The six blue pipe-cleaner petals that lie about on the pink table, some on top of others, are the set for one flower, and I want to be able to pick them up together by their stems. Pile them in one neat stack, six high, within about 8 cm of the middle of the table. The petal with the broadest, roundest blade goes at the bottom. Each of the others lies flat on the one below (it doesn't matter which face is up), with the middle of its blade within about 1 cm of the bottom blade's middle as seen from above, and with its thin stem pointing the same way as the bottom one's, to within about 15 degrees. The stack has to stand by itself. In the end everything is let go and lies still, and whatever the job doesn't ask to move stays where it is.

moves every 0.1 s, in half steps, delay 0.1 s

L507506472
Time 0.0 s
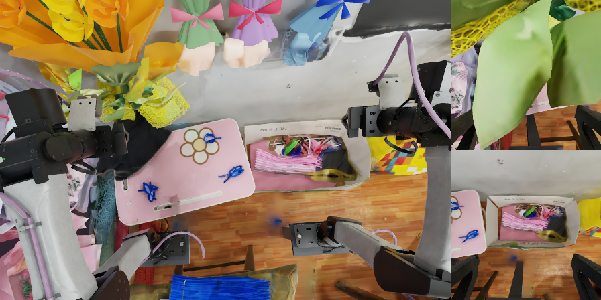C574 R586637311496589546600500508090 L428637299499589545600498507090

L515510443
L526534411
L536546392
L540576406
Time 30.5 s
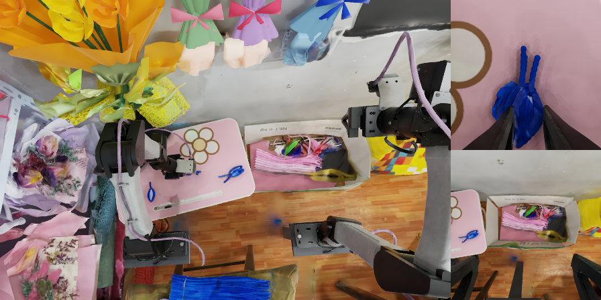C574 R586637311496589546600500508090 L456754301541591495497496400027

L515492517508504491500
L513492516508504491500
L511494514506504492500
L508496512505502494500
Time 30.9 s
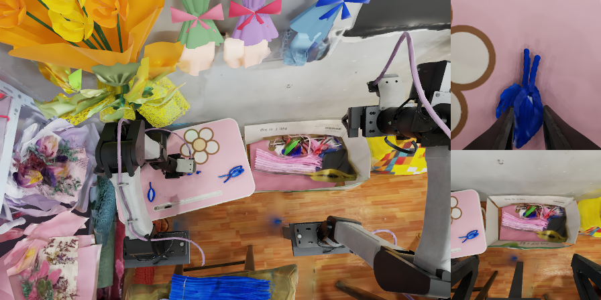C574 R586637311496589546600500508090 L456754302543590497497498400027

L504498508
hold
hold
hold
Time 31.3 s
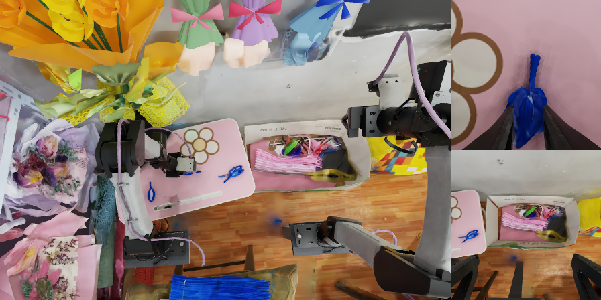C574 R586637311496589546600500508090 L457753304545589498496500400027

hold
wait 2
L500500500499500502521
L500500500499500502521
L500500497499500502513
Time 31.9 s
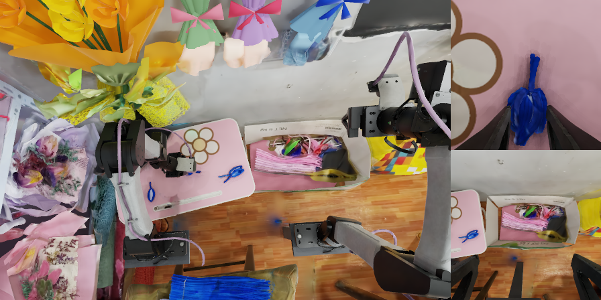C574 R586637311496589546600500508090 L457753304545589498496500400040

L498500496
L498500496
L498500496
L498490496
L498480496
L491452492500484503500
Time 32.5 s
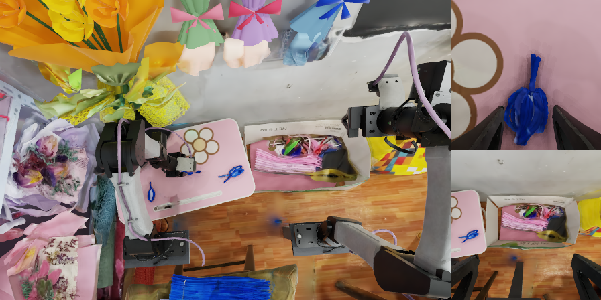C574 R586637311496589546600500508090 L457753304545589498496499400046

L484424492502468504500
L459410487504438508500
L435412494507412511500
L410436484503390513500
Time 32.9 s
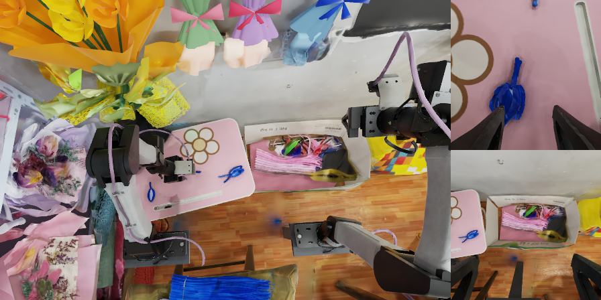C574 R586637311496589546600500508090 L456744297544590501511496401046

L400456478501380514500
L393474480503378515500
L387482480503376515500
L382494484505376517500
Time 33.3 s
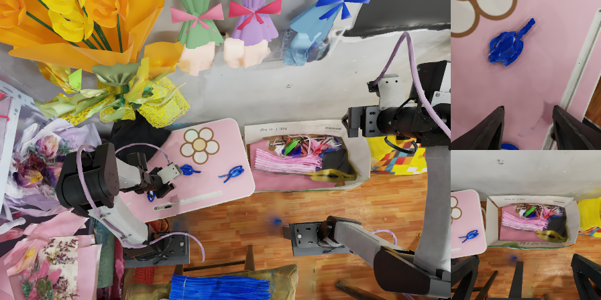C574 R586637311496589546600500508090 L443738286533593518564492423046

L379502484505374517500
L386518488505382517500
L395530490505390517500
L414542495504424514500
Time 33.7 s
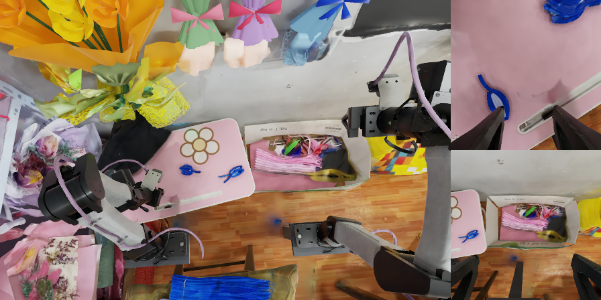C574 R586637311496589546600500508090 L430741278514595526596493474046

L429544502509454515500
L443524516511476514500
L455506527514488514500
L465490531514494514500
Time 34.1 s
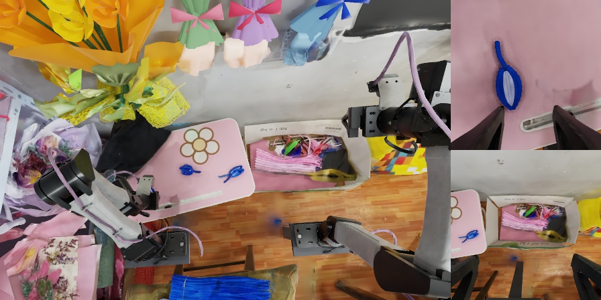C574 R586637311496589546600500508090 L424749274507596525600493498046

L473490524511496512500
L476492517508496509500
L479492514507496508500
L483494512505496507500
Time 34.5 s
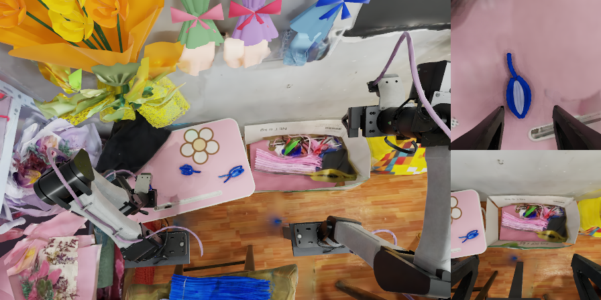C574 R586637311496589546600500508090 L421748277504596529600496498046

L488494508503498505500
L491496508
L493496505
L496496505
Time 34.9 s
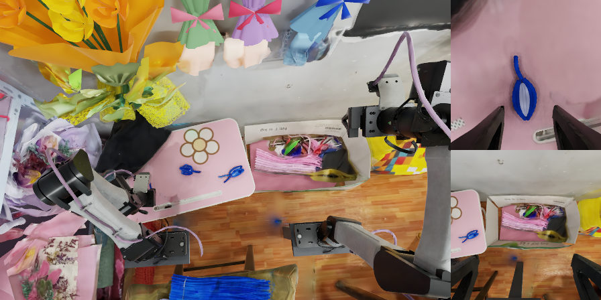C574 R586637311496589546600500508090 L420748277502595530600498499046

L497496503
L497496503
hold
hold
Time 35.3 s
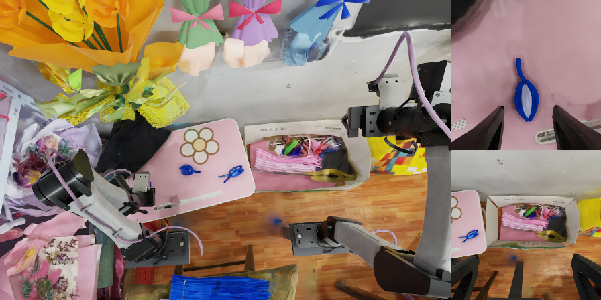C574 R586637311496589546600500508090 L419748278501595531600499499046

L503502497
L503502497
L503502497
L503502497
L503502497
hold
L501514498
L500528497
L500540497
L500542497
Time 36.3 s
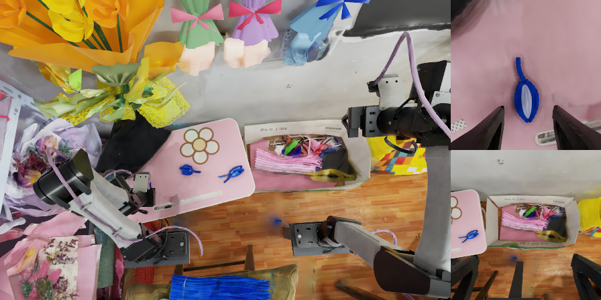C574 R586637311496589546600500508090 L419750278501595530600499500046

L497534503
L495526506505502504500
L497520503
L499518502
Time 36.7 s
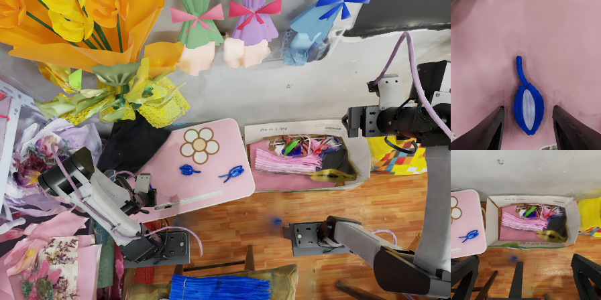C574 R586637311496589546600500508090 L419755278501595531600499501046

L499514502
L502514501
L504512498
L505510497
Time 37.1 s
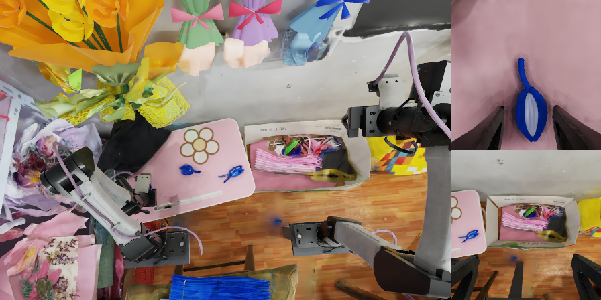C574 R586637311496589546600500508090 L418756278500595532600500501046

L505508497499502502495
L505508497499502502495
L505508497497502500492
L504506495498502499492
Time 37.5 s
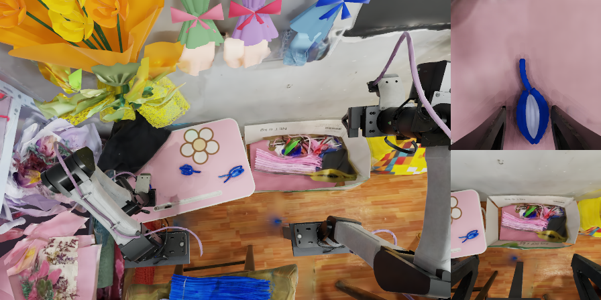C574 R586637311496589546600500508090 L418757278500595532600500501041

L501504498500502500492
L503502497500502500492
L504502498500502500492
L502500501500502500492
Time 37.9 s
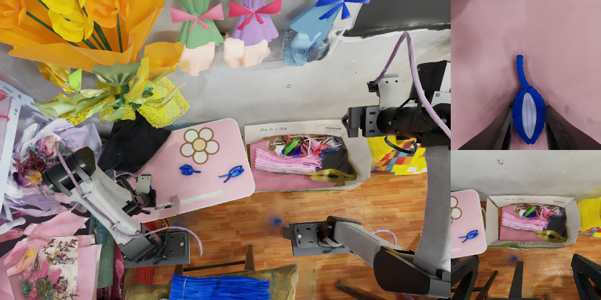C574 R586637311496589546600500508090 L418757278500595531600500501030

L500498500500500500492
L500500500500500500495
L501500498500500500495
L504476501500508500506
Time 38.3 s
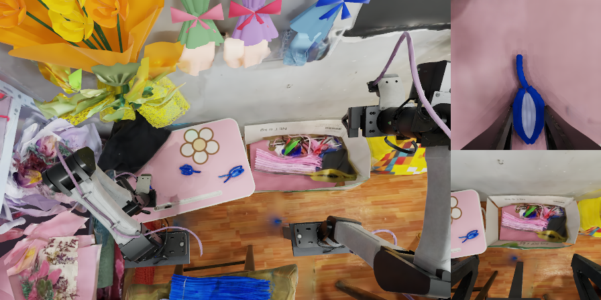C574 R586637311496589546600500508090 L418757278500595531600500501028

L506454502500516500500
L509440508500534500500
L511436514501548498500
L526446513498560496500
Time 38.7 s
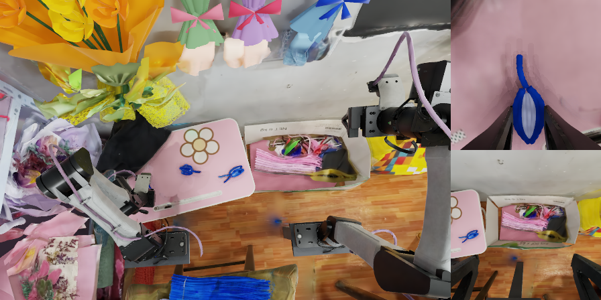C574 R586637311496589546600500508090 L418751279500595532600502491028

L542454508495568493500
L555458509493574492500
L564456516493580492500
L574458524495590493500
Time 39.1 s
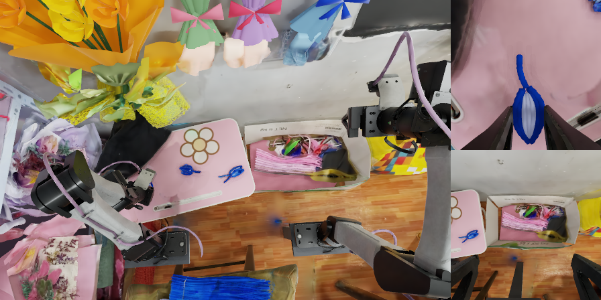C574 R586637311496589546600500508090 L421744282509595530592503460028

L581458530496598492500
L590466535493608492500
L596470537493616492500
L602478539493620492500
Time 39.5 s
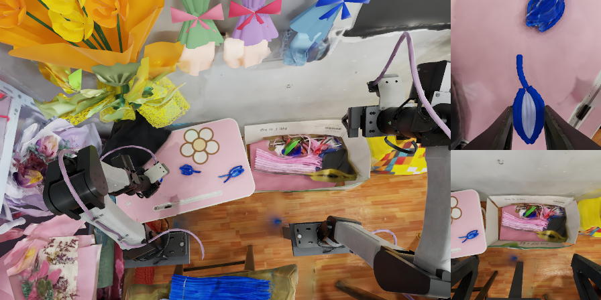C574 R586637311496589546600500508090 L431739290522595521560503420028

L603486532492622494500
L603504522488624493500
L600516514484624495500
L585532507484592495500
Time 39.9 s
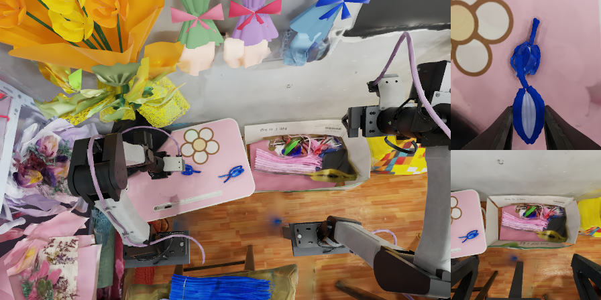C574 R586637311496589546600500508090 L446738303529596505501505400028

L571542501487562494500
L539544483485530496500
L519542480487514497500
L505532484491504498500
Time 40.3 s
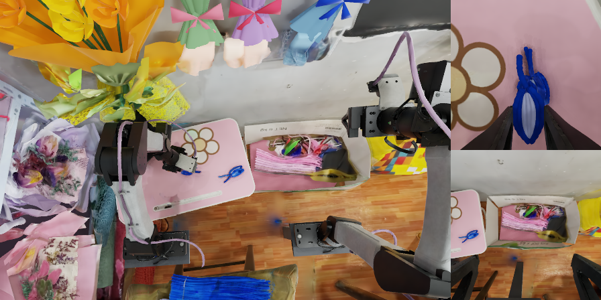C574 R586637311496589546600500508090 L456745306529595492468502405028

L503526493
L504520498
L504516501
L503512500
